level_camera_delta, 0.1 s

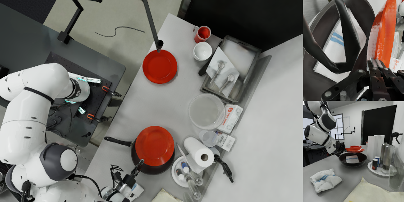R -63 943 -360, 53 55 65, 33 -84 44, 2. Camera 1080, 0 100 4, 100 0 0

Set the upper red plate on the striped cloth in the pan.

R493490464505509498498
